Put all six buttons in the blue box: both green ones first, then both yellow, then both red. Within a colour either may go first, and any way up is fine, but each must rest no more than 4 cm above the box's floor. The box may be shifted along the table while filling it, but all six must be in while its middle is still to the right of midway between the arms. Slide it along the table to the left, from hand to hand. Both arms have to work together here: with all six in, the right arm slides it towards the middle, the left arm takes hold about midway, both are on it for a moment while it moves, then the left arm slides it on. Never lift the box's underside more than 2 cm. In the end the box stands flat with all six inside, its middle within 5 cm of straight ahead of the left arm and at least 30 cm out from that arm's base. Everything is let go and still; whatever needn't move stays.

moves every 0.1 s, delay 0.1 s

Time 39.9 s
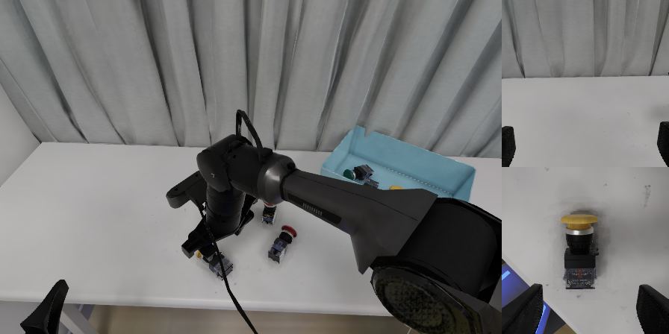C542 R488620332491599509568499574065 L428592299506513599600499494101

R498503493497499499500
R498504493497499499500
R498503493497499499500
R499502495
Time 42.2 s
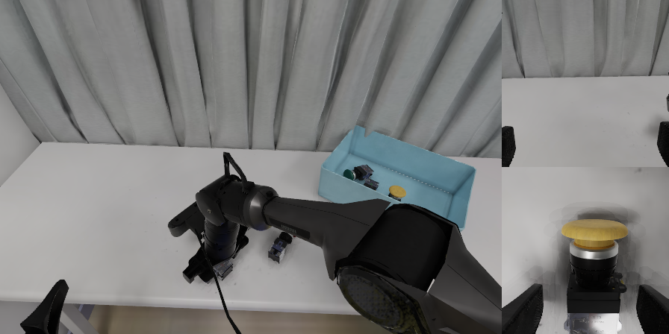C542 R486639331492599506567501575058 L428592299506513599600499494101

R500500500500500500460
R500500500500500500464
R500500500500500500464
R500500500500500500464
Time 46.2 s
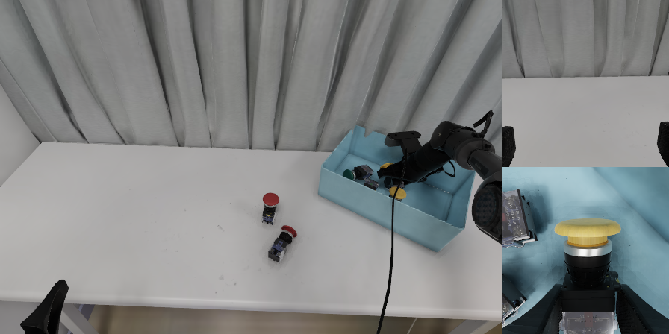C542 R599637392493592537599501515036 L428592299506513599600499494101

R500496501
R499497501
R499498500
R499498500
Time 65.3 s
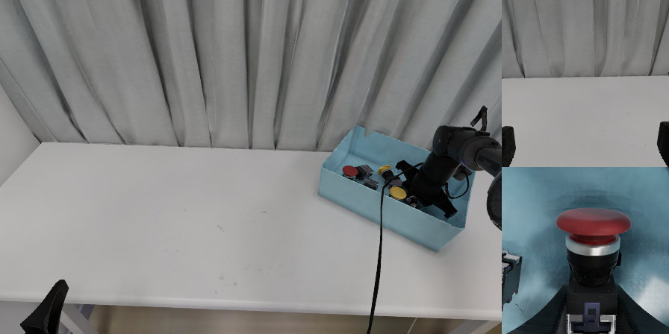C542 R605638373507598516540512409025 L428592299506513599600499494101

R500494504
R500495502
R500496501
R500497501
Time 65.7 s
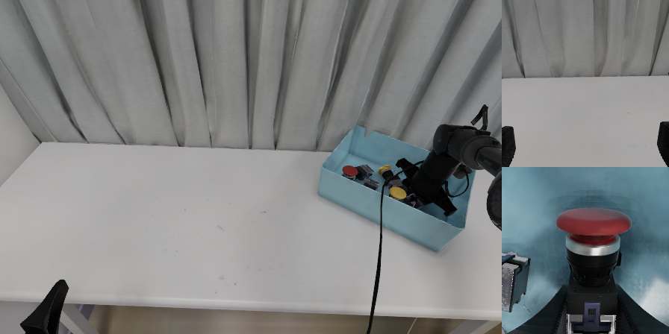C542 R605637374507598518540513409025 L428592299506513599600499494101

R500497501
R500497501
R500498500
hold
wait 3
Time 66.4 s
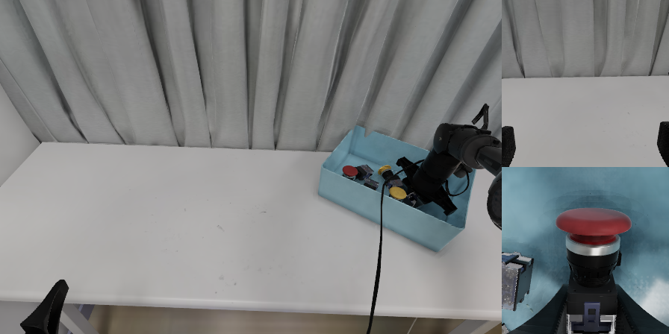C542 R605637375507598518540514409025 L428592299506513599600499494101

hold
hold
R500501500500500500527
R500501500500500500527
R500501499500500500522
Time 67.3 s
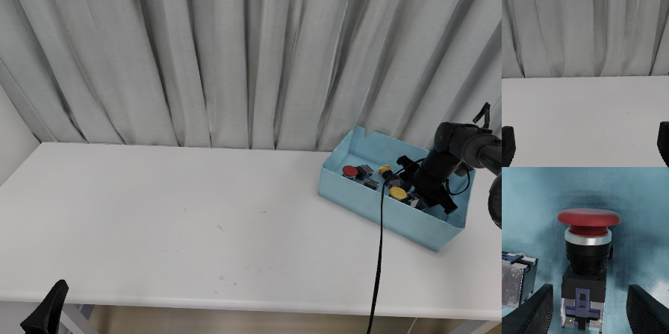C542 R605636375508598519540515409051 L428592299506513599600499494101

R500488497500499499500
R501473495501498498500
R505450492504491495500
R509434489506484492500
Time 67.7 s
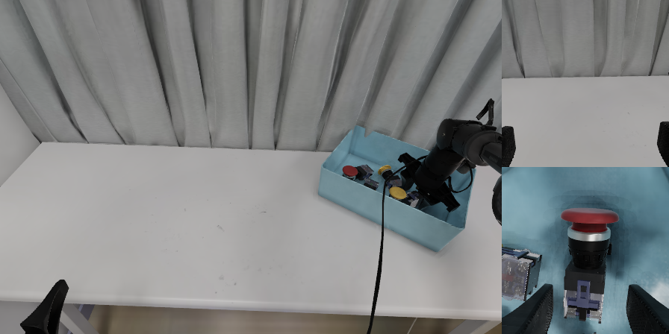C542 R605631375508597521541516410051 L428592299506513599600499494101

R522431490507479488500
R534434492507477486500
R549452497505479485508
R560465502503482484508
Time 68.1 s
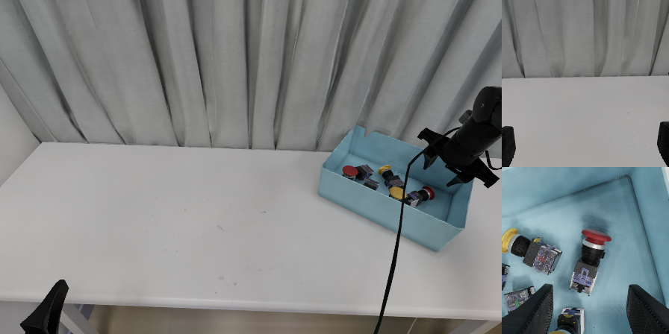C542 R613607372513594533565517426055 L428592299506513599600499494101

R559480507502485486500
R555492509500488488500
R539511510498490491500
R525522510497491494500
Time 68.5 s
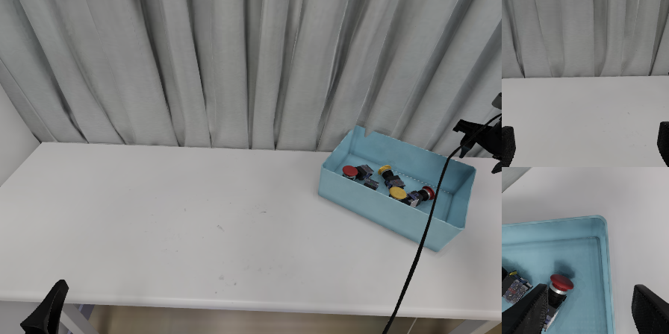C542 R631603374519591536577509437058 L428592299506513599600499494101

R512518508498494497500
R507508508500497498500
R505498507503499498500
R505494506503500498500
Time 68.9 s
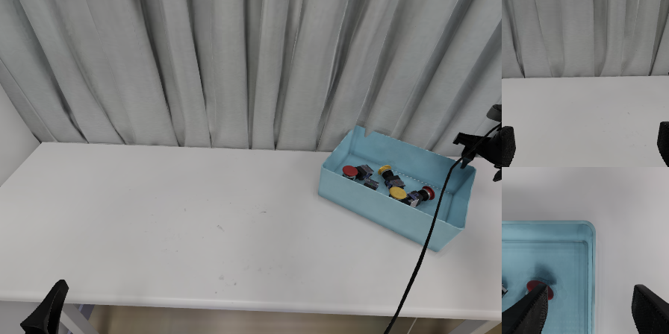C542 R633609374518593533580505441058 L428592299506513599600499494101

R504494505503500498500
R504494505503500499500
R504495505
R503496503
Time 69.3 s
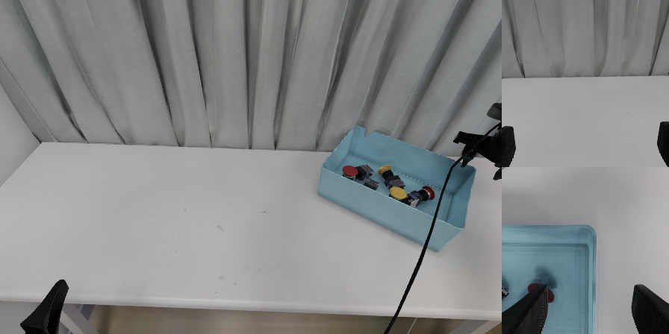C542 R633608375519592535581506441058 L428592299506513599600499494101

R502499502
hold
hold
hold
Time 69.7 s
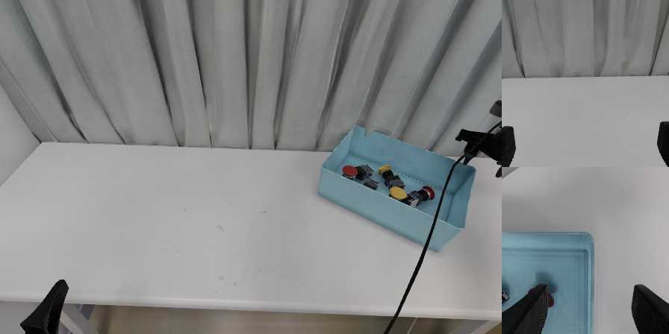C542 R634608376520591536581506441058 L428592299506513599600499494101

hold
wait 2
R503510504501501499500
R505520508
R506532510
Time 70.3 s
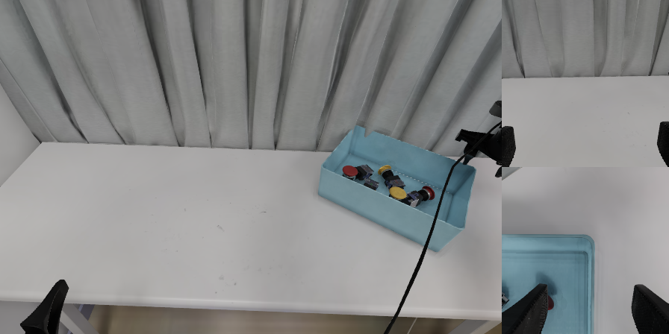C542 R635609378521590538581506441058 L428592299506513599600499494101

R505541508
R504538505
R504531504
R503517501
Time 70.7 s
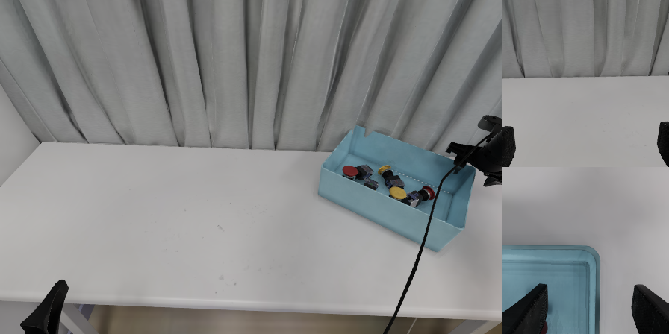C542 R636621380520591537581506441058 L428592299506513599600499494101

R502507499
R501502498499502500460
R500501498499501500460
R500501498499501500460
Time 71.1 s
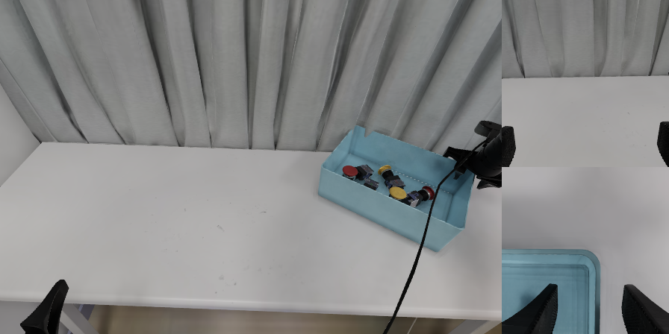C542 R636623380520591537580506441035 L428592299506513599600499494101

R500500498499501500475
R500500498499501500490
R498500499
R499500499
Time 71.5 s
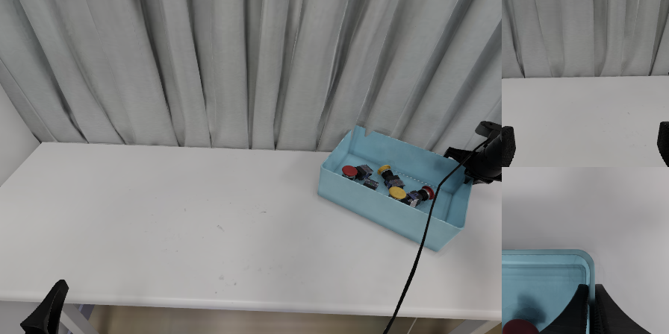C542 R637623380520591537580506440003 L428592299506513599600499494101

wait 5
R494500498499499500497
R488500498
R478500496499498500497
R469501496499496500497
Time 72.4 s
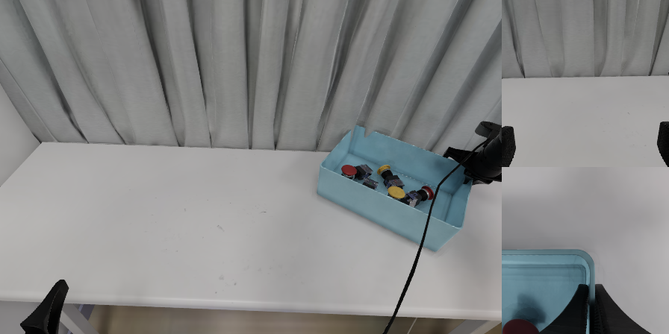C542 R636623379521591536579506439003 L428592299506513599600499494101

R456502497500493500497
R445502498499490500497
R436501499500487499497 L504502507492502500500
R431501500500486499498 L508503514485504501500
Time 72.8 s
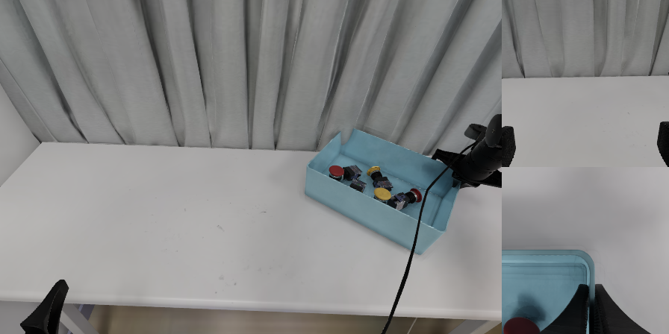C542 R623623377519591536579507439003 L428593299506515599600499494101

R430502499500486498497 L515504527476506502500
R431502498500487498497 L523499538472509502500
R432502497500487498497 L531501553469510503500
R433501497500487498497 L537503563467510504500
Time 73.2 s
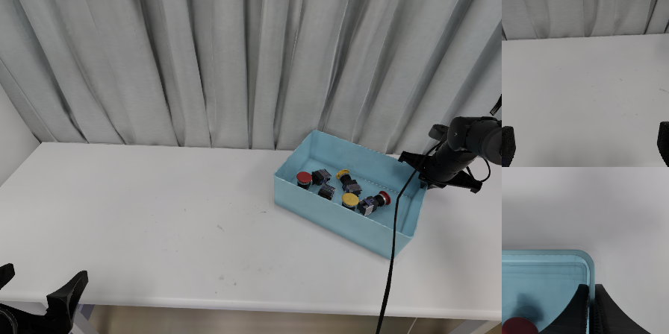C542 R603623376516592537583507445003 L434596309512547588599500486101

R433502497500487498497 L541507569468509504493
R433502496501487498497 L542510570470508505493
R433502496501487498498 L543511568473507505476
R433501496501486498497 L543511566475507505479
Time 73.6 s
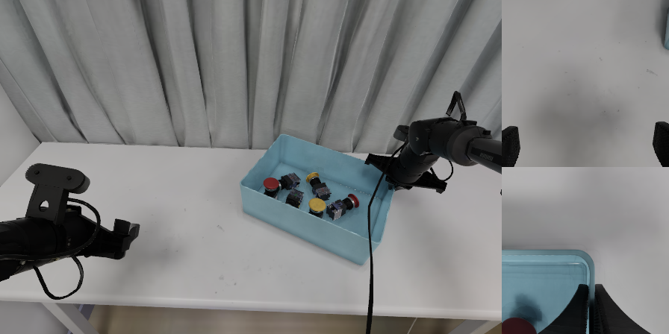C542 R585623374514592537587507451003 L446599330516572567598499478089

R436501496501487498497 L542508564479506504476
R438502495500487498498 L542506562482506504485
R446501496500488498497 L539502556487506502492
R453501496500489498498 L537498550490506501500
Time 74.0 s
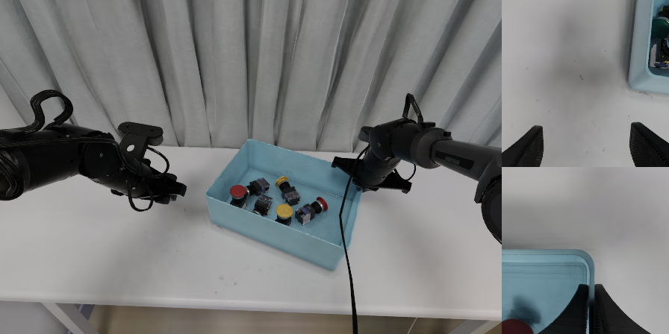C542 R566623373511592539590507458003 L460606354515586548596498473060

R463501496500491498498 L530493539493505500500
R471501498500492498497 L525488530495504499500
R481501499500493498498 L515482513497503499500
R488501500500494498497 L508478500
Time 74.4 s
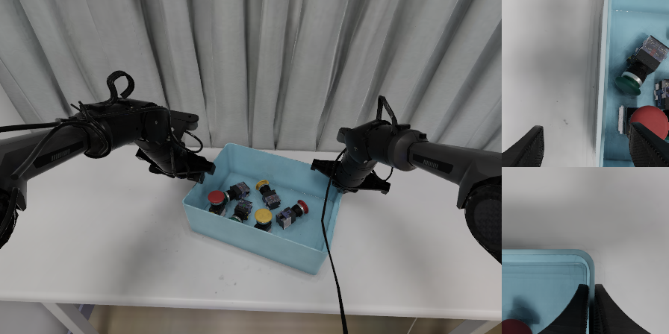C542 R556623372509592539592507461003 L469612370516590540595497469060

R493501501500494498497 L504474492
R494501502500494498497 L503473491
R494501502500494497497 L503472491
R494501502501494497497 L503472490
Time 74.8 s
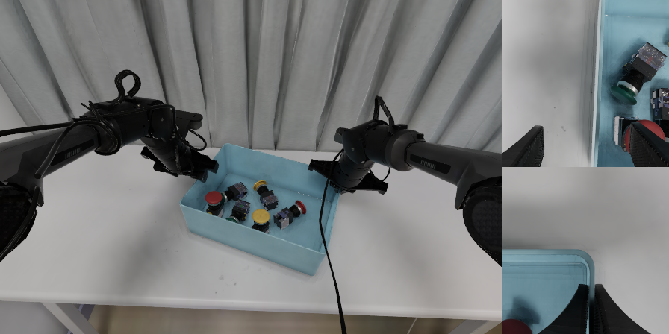C542 R555622372509592539592507462003 L470613372516591538595496469060

R495501502501494498497 L503475492
R496501501500495498497 L502479495
R498501502500495498497 L500488498
R498501501500496498497 L499497499
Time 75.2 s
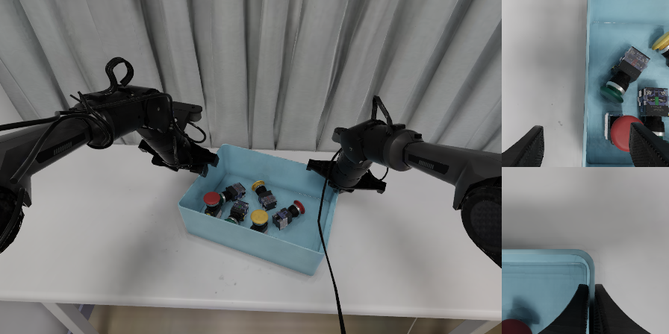C542 R554622372509591539593507463003 L471607370517591539595496468060

R499502500500497498497 L499501499
hold
R501502499
R501502499
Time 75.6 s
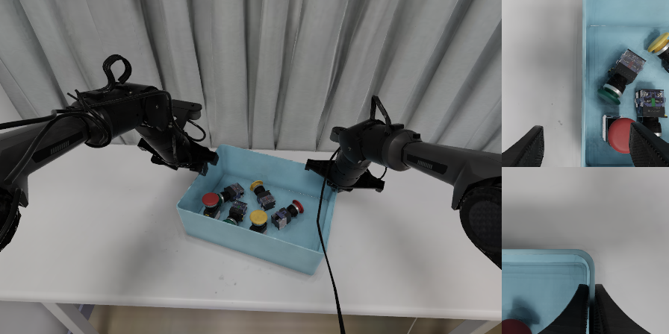C542 R553622372508591540593507465003 L471606370518590539594496467060

R502502499
R501502499
R501502499
R501501499
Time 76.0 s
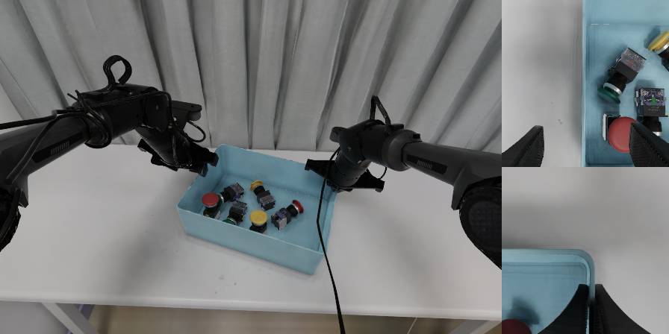C542 R553622372508591540593507465003 L471606369517591538594496467060

hold
R501501499
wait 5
L501510504501501499500
L502520507502502499500
L504530509501503500500
L504538510
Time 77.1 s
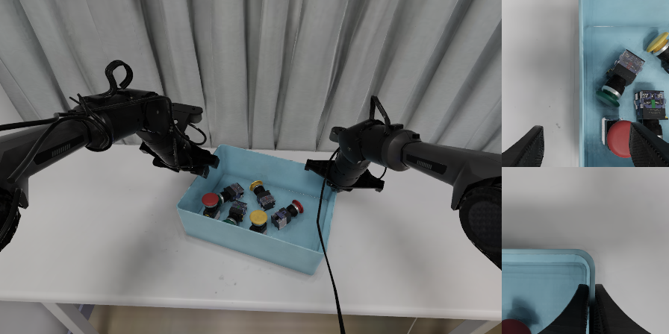C542 R553622372508591540594507466003 L471608370519590540594495466060

L503537508
L503532507
L502520504
L501511503
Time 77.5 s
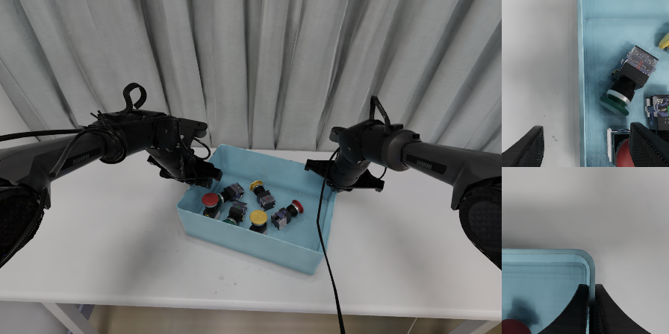C542 R553622372508591540594507466003 L472618372519590539594496465060

L501507501499500500460
L501505500499501500460
L501505500499501500460
L500505500499500500474
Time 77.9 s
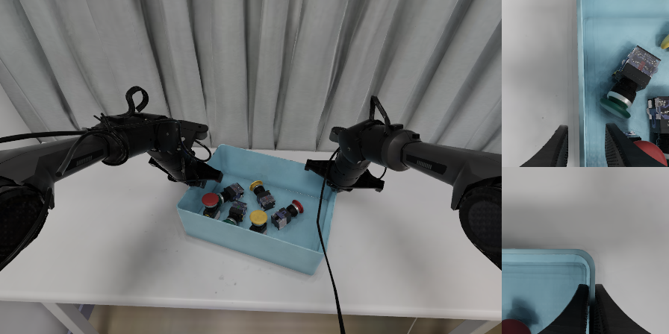C542 R553622372509591540594506466003 L473619373519590539593495464011

L500504501499500500489
L501503500
L501503500
L501503500
L500503500
L500502500
L500502500
L500502500
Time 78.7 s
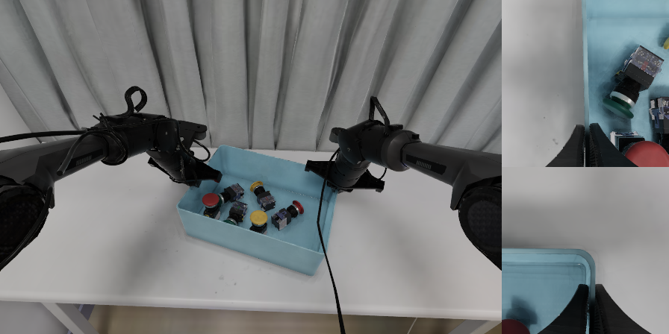C542 R553623372509591540594506466003 L472620373520590539593495465003

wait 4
R493499500 L493499500
R486499500 L487497500
R474499500 L475498499
R462499500 L464498499
R450499499 L452499498
R444499498500500503497 L446499498500500503497
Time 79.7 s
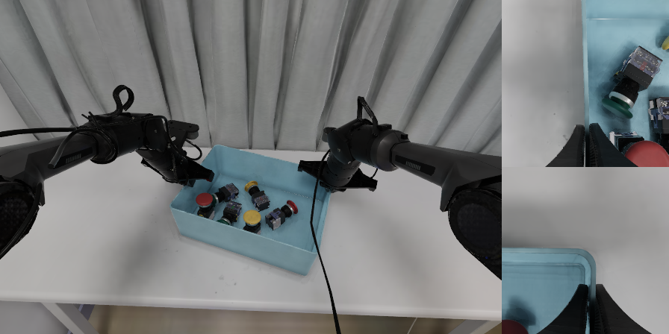C542 R548622372510591540594504466003 L467620373521590538593493464003

R442498498500501503497 L444499497
R442498497500501503497 L444499497
R442498496500502503532 L443499497
R441498495500502503532 L443499496
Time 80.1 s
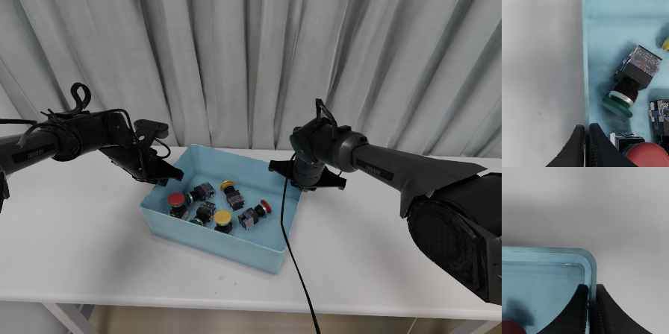C542 R532623372510591540595503469008 L451620374520590539593494465003

R443490494500505505540 L443499495
R450481496501510507528 L441499494
R459463492503511509516 L441499493
R464450487504510511500 L441499493499501502497
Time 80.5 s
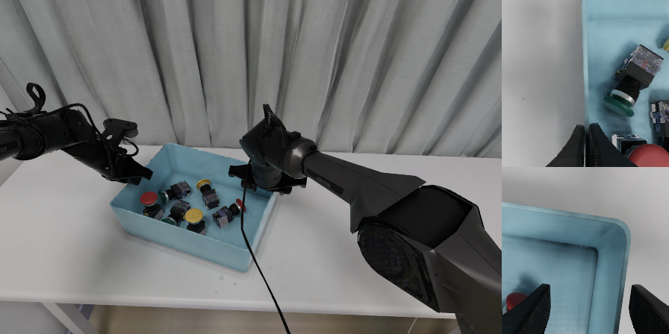C542 R511621370510591541598499479057 L435620374521589540593494465003

R475441478506503513500 L442499493498501502497
R484435472507498514500 L443499493499501502497
R502437464507494513500 L443498493
R517444460506492512500 L443498494
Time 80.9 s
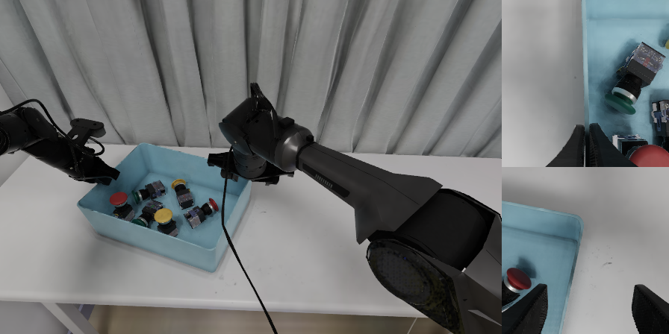C542 R503602361501589546599504490059 L416620374520590539594494466003

R532457458505493511500 L443498494499502502497
R539466458504494511500 L443497494499502502497
R547474461505496512500 L447498493
R549480463506497512500 L450498493
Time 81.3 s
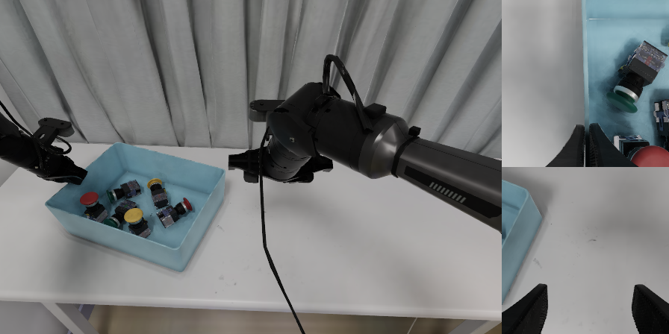C542 R514590346492586550600506507059 L402620374520590539594494466003

R550484465509498512500 L459498493
R550487466510499512500 L467497493
R550489467513501512500 L479497493
R549490469514503512500 L487498493
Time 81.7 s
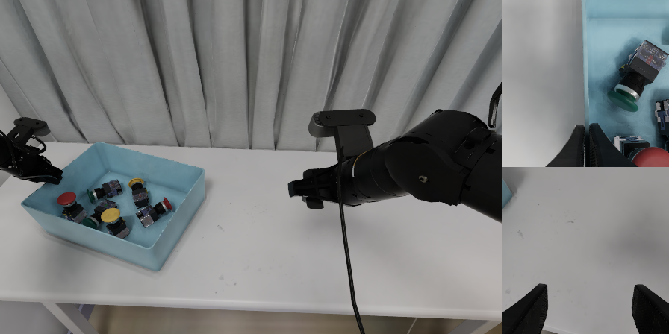C542 R533584331483580557598506521059 L391620374520590539594494466003

R549491470517506511500 L492498494
R550492471518508510500 L493498494
R549492473520512510500 L492498494
R547492476520514509500 L493497494
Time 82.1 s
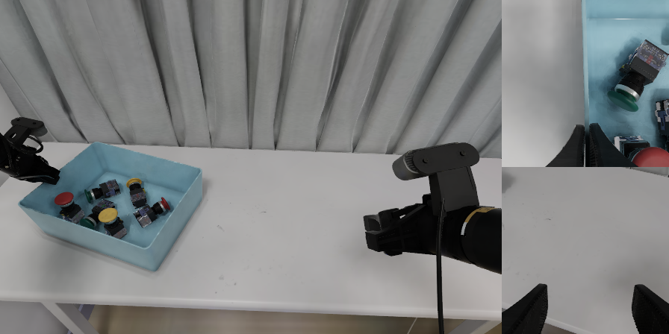C542 R552581316481567572597500525059 L390620374520590539594494466003

R538492483517516510500 L493498494
R532492488514516509500 L496498495
R517492499509512512500 L499498497
R507494508504509513500 L501498498
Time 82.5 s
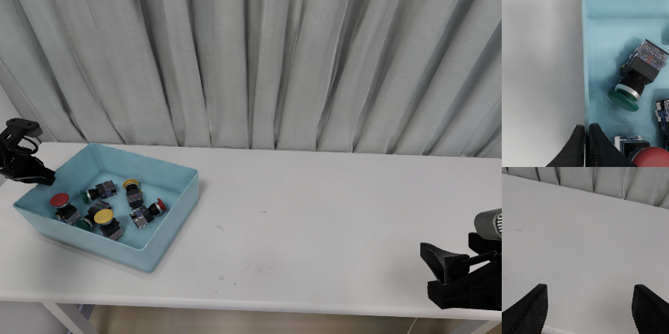C542 R566579305491552585598490517059 L388620373520590539594494466003

R499495513501507515500 L501498498
R497495514501507516500 L501498498
R498495514501507516500 L501498498
R497495515501507516500 L501498498
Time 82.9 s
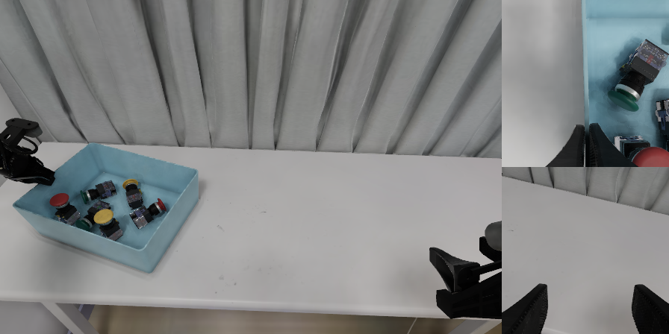C542 R567579304492550586598489516059 L388620373520590539594494466003

R498496513500506514500 L502499499
R498497510500505512500 L502499499
R499497506500504508500 L502499500
R500497503500503505500 L502499500
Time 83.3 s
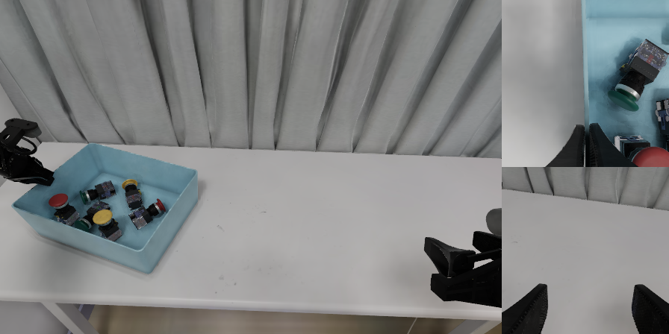C542 R566579307491549587599500511059 L388620373520590539594494466003

R500497502 L502499500
R500497501 L502499500
R500498500 L502499500
L502499500
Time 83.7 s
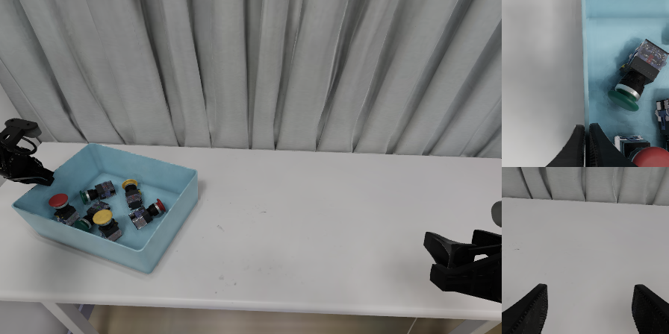C542 R567578308491549587600503508059 L388620373520590539594494465003

hold
hold
L501499500500500501539
L501499500500500501539
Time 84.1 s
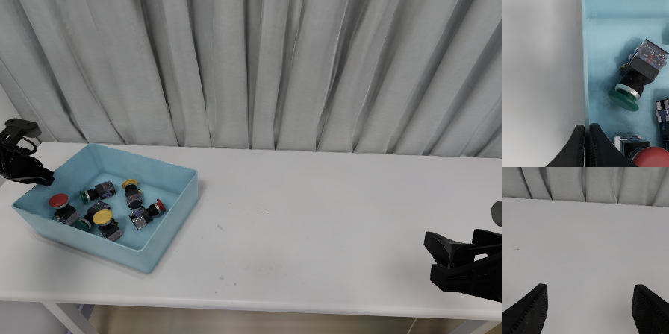C542 R567578308491549587600503508059 L387620372519590538593495464008

L501500501500497499528
L503501503500494495508
L503502503500494495500
L502501503500495496500
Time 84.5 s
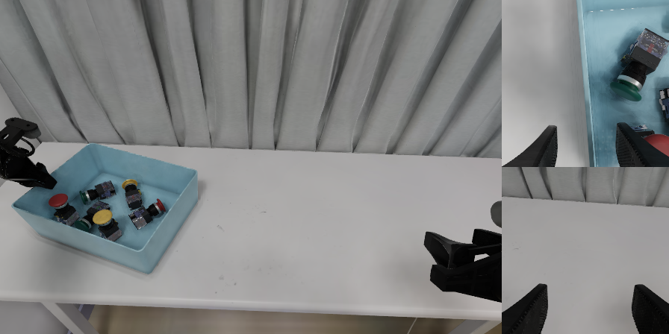C542 R567578308491549587600502509059 L387619372518591538592498462041

L501502502500497498500
L498488494501498499500
L495473486502498500500
L499455469505491503500
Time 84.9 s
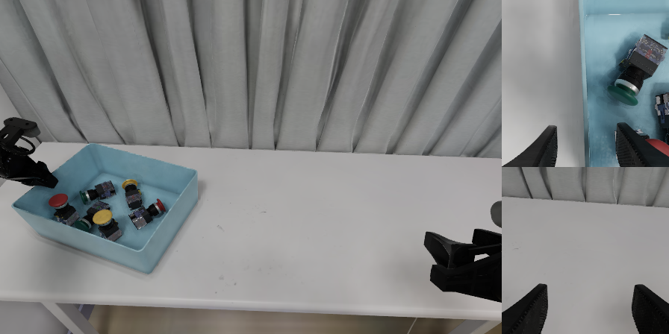C542 R567578308491549587600502509059 L387618371519591538593496464041

L501442455507483505500
L509443442510477507500
L513449438511474508500
L519460434515474508519
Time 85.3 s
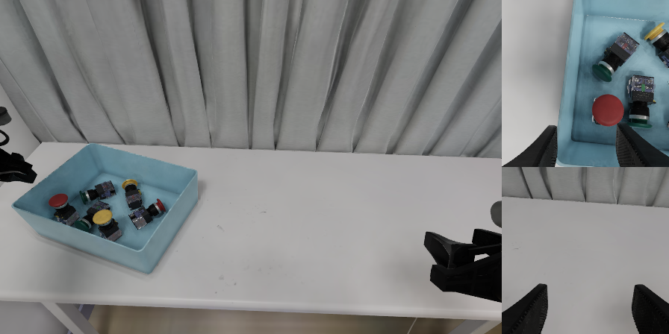C542 R567578308491549587600502509059 L391597352505587548599502486041

L524466434517475507519
L528471435523479506519
L528473436526482505511
L525476443529487505505
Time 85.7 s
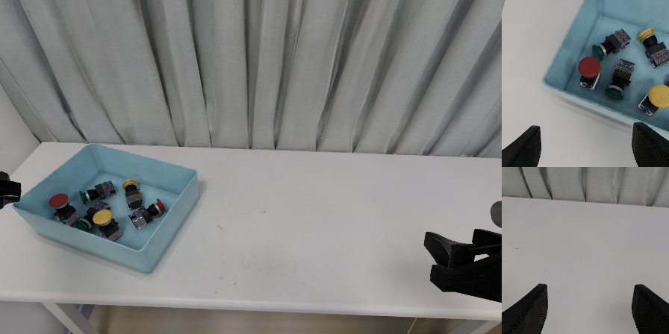C542 R567578308491549587600502509059 L403585326487575565599507513069

L522477451530491504500
L516481464526495504500
L512483475521498504500
L503488491512499504500
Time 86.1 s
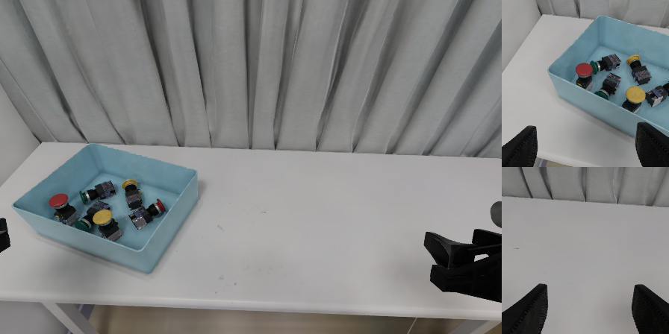C542 R567578308491549587600502509059 L411579309480555581597502523069

L497492504506500505500
L494496511501501505500
L495497513500501505500
L494497513500501506500
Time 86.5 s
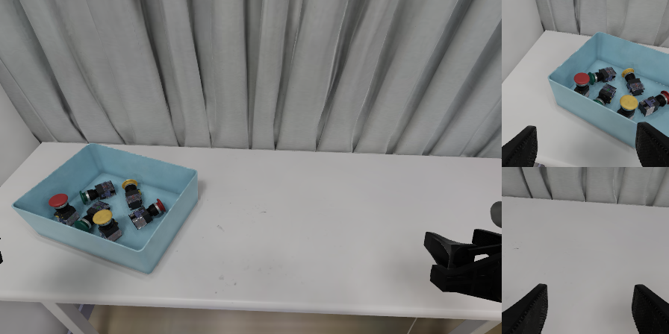C542 R567578308491549587600502509059 L412577305480548585597499524069

L494497513500501505500
L495498512500501505500
L496498510500501503500
L498497506
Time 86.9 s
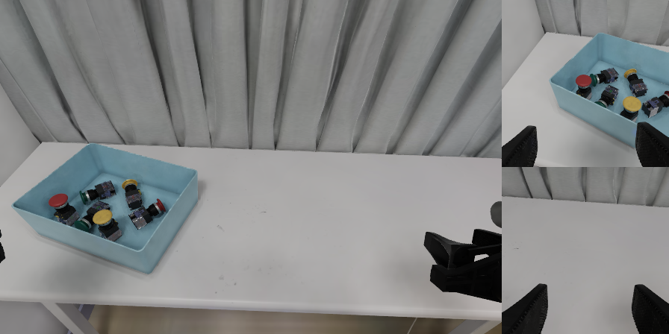C542 R567578308491549587600502509059 L411578307479548585597502523069

L499497503
L500498501
L500499500
hold
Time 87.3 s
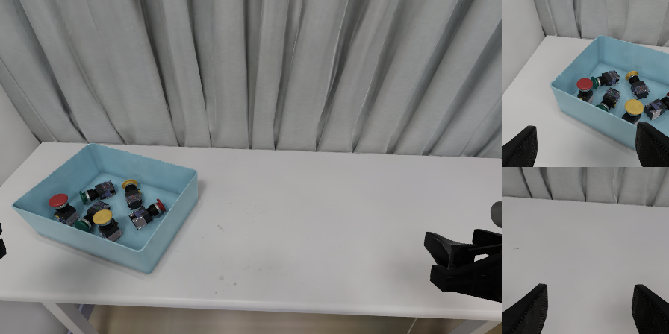C542 R567578308491549587600502509059 L411577308478547585597504522069

hold
hold
hold
hold
